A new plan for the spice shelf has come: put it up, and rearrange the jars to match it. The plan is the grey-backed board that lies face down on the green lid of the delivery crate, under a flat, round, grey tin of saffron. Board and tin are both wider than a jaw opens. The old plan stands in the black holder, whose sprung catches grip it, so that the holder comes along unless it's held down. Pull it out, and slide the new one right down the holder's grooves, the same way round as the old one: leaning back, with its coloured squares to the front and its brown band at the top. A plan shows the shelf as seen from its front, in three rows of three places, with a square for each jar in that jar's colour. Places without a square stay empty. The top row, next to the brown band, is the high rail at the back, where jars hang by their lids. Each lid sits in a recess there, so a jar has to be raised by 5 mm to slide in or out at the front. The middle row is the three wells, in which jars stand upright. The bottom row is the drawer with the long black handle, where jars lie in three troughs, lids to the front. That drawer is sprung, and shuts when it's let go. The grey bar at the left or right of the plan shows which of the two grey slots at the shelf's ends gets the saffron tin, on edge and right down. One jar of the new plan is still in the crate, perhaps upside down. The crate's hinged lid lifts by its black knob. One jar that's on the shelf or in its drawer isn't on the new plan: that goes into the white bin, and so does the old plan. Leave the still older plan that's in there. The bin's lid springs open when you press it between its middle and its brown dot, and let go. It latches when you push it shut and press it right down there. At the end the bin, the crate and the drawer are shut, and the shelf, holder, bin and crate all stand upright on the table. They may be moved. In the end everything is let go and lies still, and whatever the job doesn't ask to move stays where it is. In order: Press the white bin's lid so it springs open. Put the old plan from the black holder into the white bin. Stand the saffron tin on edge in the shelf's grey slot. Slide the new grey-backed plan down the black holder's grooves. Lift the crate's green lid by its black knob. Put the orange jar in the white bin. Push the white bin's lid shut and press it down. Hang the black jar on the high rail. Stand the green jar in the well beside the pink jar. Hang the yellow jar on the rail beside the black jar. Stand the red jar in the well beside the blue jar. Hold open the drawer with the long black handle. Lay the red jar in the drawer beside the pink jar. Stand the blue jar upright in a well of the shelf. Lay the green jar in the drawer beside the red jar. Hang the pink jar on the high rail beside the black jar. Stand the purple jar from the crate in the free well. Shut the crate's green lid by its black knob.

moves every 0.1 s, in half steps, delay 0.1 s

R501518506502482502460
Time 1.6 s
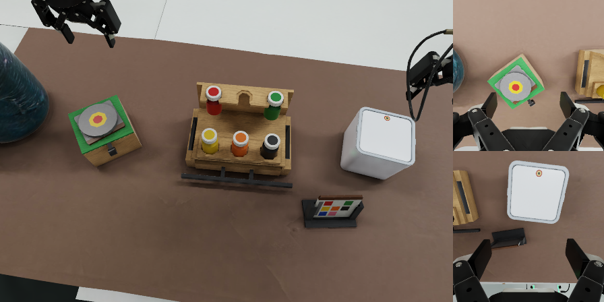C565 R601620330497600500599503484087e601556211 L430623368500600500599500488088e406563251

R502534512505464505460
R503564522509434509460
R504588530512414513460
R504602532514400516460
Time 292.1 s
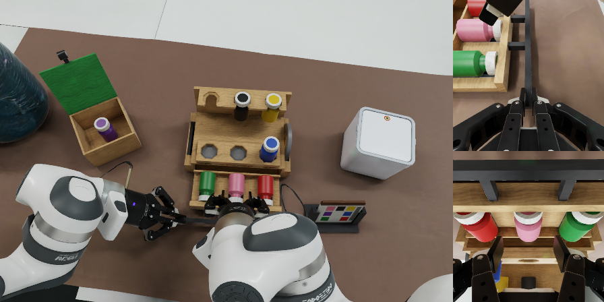C565 R509677302504576565400500507062e585558210 L476688287574567495493500400012e398555223

R498502502
R498504502
R498504502
R496504503
R496504501
R496504501
R497518510
R497532521
R498546531
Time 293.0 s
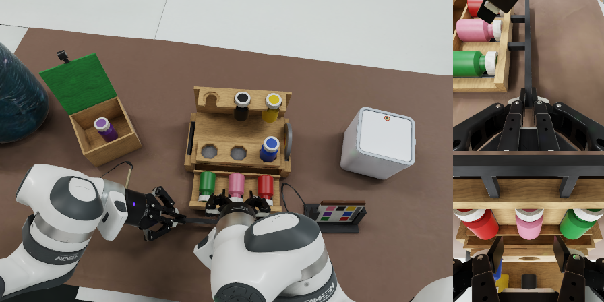C565 R510677303504575566400500506062e585558210 L476688287574567495493500400012e398555223

R495556539
R490560546
R486560550
R483546541
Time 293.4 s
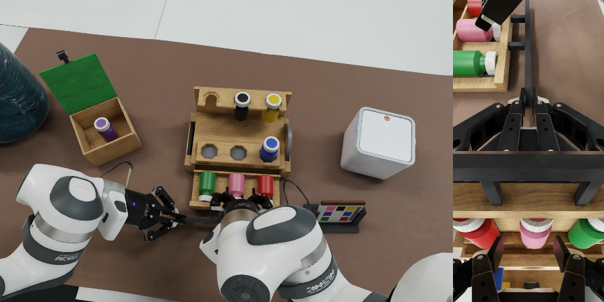C565 R512683306504575566400500506062e585560216 L476688287574567494493500400012e398555223

R482532531
R483516520
R484506516
R486504514
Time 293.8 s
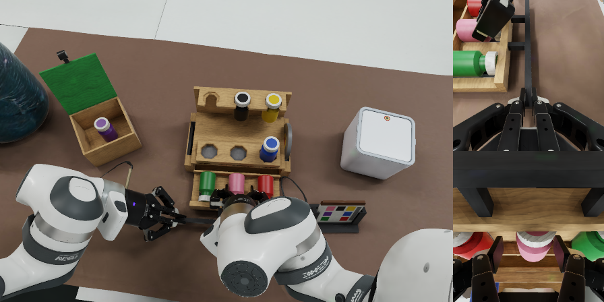C565 R511687309503576565400499506062e584562222 L476688287574567495493500400012e398555223

R487504512
R489506509
R491508505
R492506501
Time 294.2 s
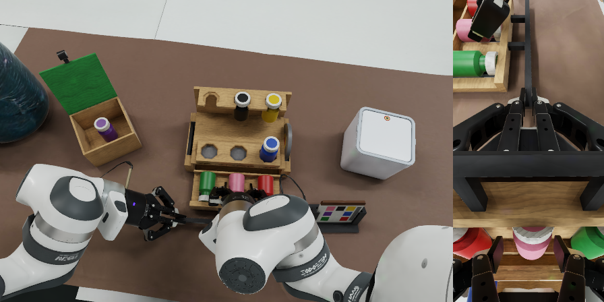C565 R511687311504576565400499506062e584563223 L476688287574567495493500400012e398555223

R492504499
R496500499
R498496498
R502496498
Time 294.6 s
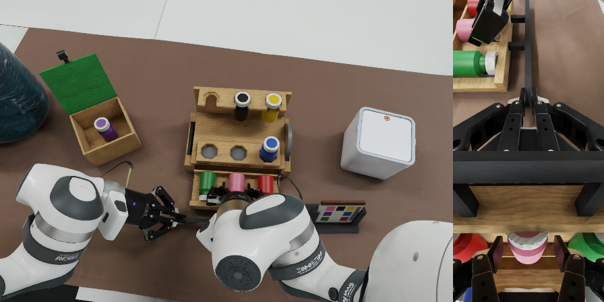C565 R510688311504576565400499506062e583564224 L476688287574567495493500400012e398555223

R502496498
R504496499
R504496499
R504496499
R504496499
R504496499
R504496499
R504496499
R504496499
R504496499
R504496499
R504496499
R504496499500500500460
R504498497500500500460
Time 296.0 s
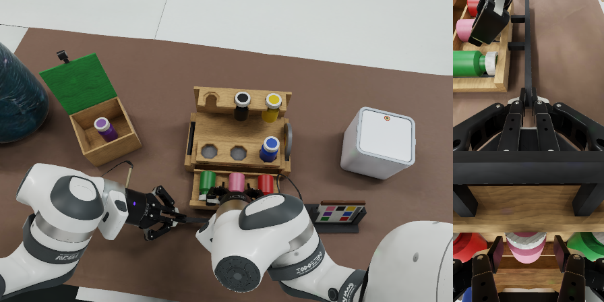C565 R509688311504576565400499506062e583563224 L476688288574567495493500400012e398555223

R504500497500500500460
R504502497500500500460
R499504496498500500460
R499504496498500500460
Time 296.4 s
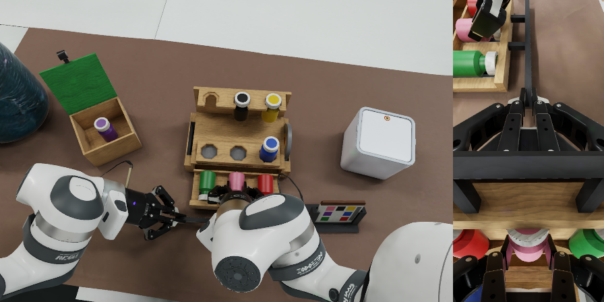C565 R510687311504575565400500507041e583563224 L476689288574567495493500400012e398555223

R499502496498500500460
R499502496
R499502496
R499502496
hold
R499482496
R500462498
R499424494501510510490
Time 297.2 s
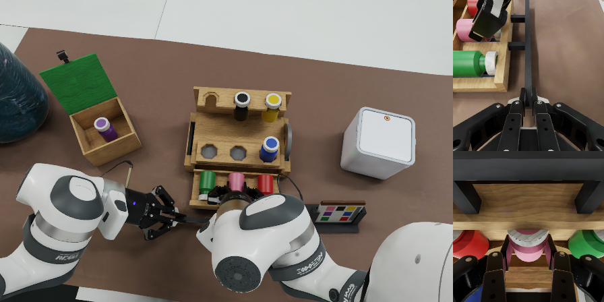C565 R510687311504576565400500506041e584563223 L476689288574567495493500400012e398555223

R501392492505520520490
R504364485511544541490
R509348477518566558490
R512344470522582574490
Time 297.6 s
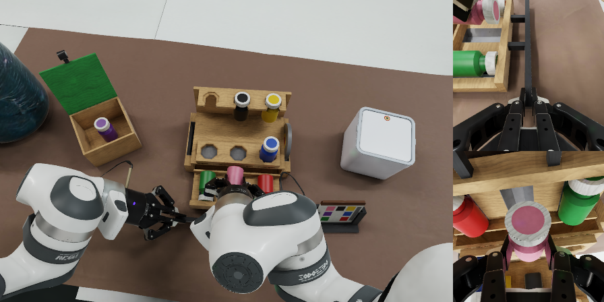C565 R508673311502575566403487519041e585559213 L476689288574567495493500400012e398555223

R514344466523588582490
R513346464522588588490
R513348464522588590490
R512350468520588592490
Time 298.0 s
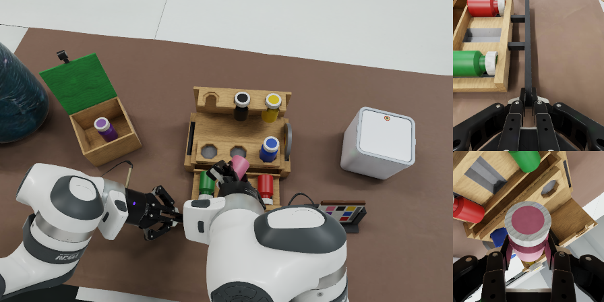C565 R508650307501569573433447552041e589555195 L476689288574567495493500400012e398555223

R512354470520586592490
R511370491520584594490
R509386511521584596490
R508440547519578596490
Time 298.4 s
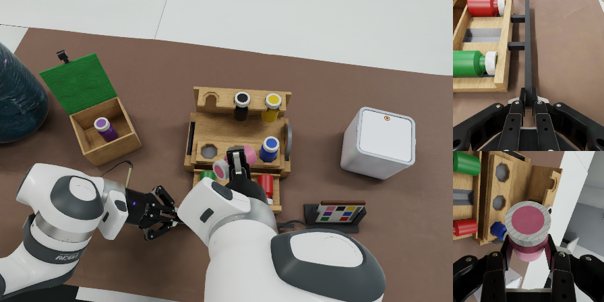C565 R509629304502561579491421561041e591555180 L476689288574567495493500400012e398555223

R505474552511556571490
R502506576511552569490
R493510568511536551490
R483538569511536557490
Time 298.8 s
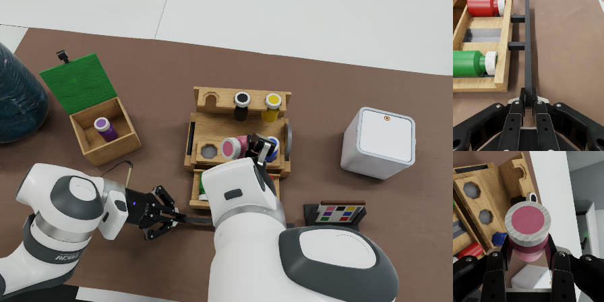C565 R513624309506556583540423550041e590556177 L476689288574567495493500400012e398555223

R477544555509530551490
R475562556510534559490
R475554552509528555490
R475564556510532563490
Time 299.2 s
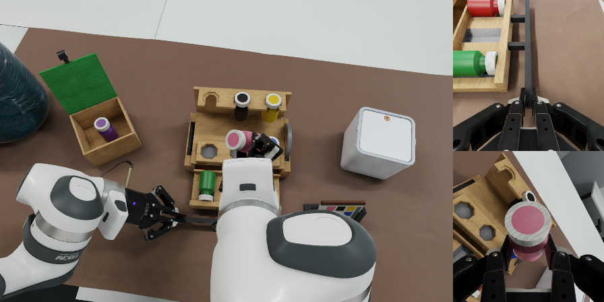C565 R514632314507552585566434536041e587555184 L476689288574567495493500400012e398555223

R476556551510528557490
R477568557511534565490
R477556553510530557490
R475568558513534567490
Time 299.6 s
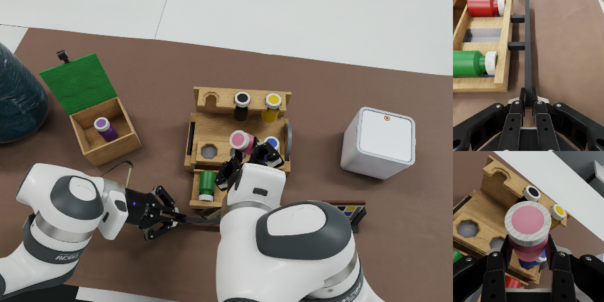C565 R514643319506549587586454520041e586555194 L476688288574567495493500400012e398555223

R473552552509526555490
R475568558513532565490
R475550552509524553490
R472558546508522547490
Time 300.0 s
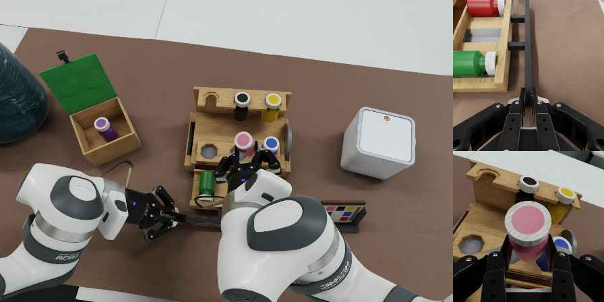C565 R515653323506546589598479504041e587557206 L476688288574567495493500400012e398555223

R471564542508520543490
R470544536508514531490
R470528530505508522490
R469508526504504514490
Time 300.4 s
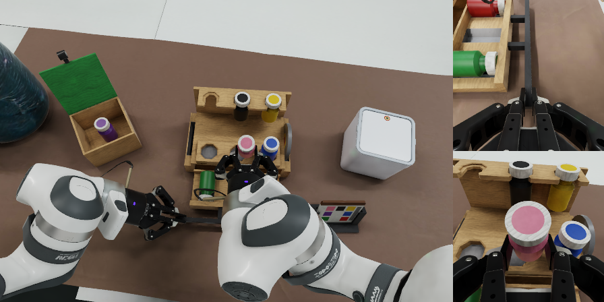C565 R515662326507545589600495495041e587559216 L476688288574567495493500400012e398555223

R471494526506502511490
R475490523505502509490
R477490521505502509490
R480496519505500507490
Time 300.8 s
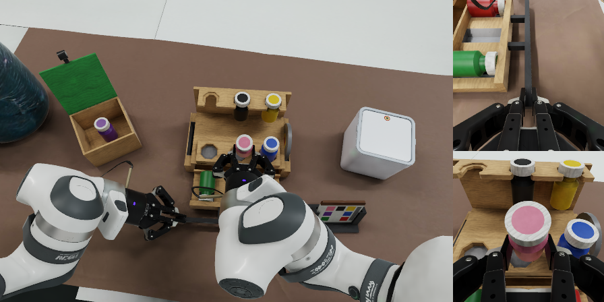C565 R513662327507545589600497494041e587560219 L476688288574567495493500400012e398555223

R486504514
R493508509
R499506504
hold
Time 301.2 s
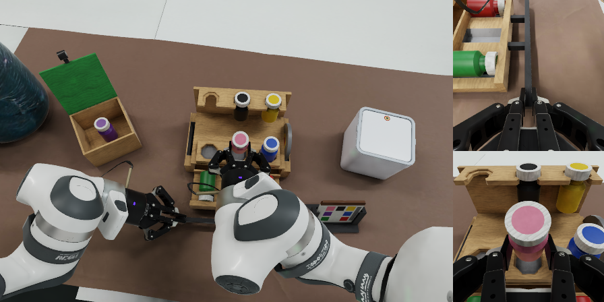C565 R511662329505543590600500494041e587561221 L476688288574567495493500400012e398555223

R502496500
R504494497
R504494497
R504494497
R504494497
R504494497
R504494497
R504494497
R504494497
R504494497
R504496497
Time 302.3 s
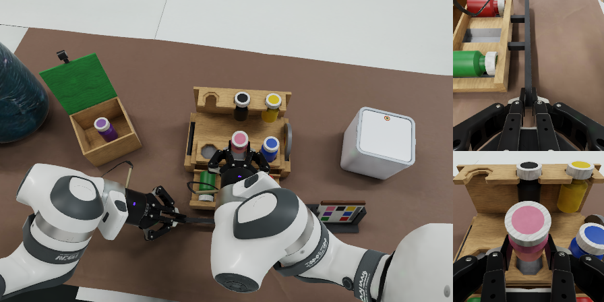C565 R511662329505543590600501494041e587562222 L476689287574567495493500400012e398555223

R503498496
R503502496
R503504496
R503504496
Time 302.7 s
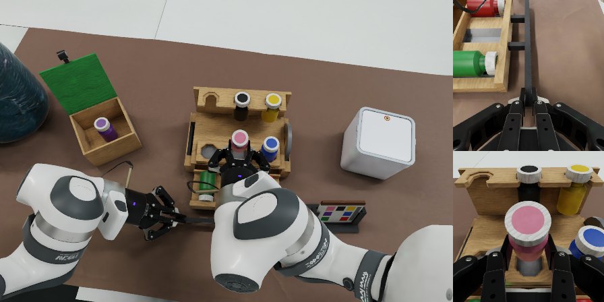C565 R511662329505543590600501494041e587561221 L476689287574567495493500400012e398555223

R501504496
hold
hold
hold
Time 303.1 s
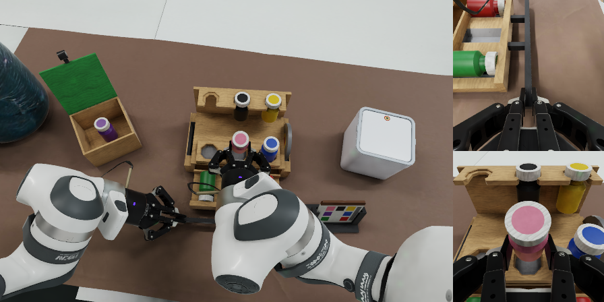C565 R511662329505543590600500494041e587561221 L476689287574567495493500400012e398555223

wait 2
R500506500
R500512500
R500516500
R498520500
R496522503
R496526503
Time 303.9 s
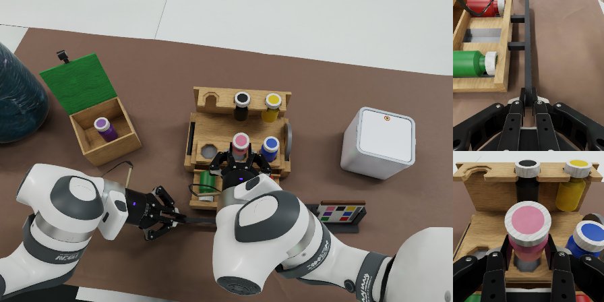C565 R512663328505543590600500494041e587561221 L476689287574567495493500400012e398555223

R495528505
R494530503
R492530503
R492532501
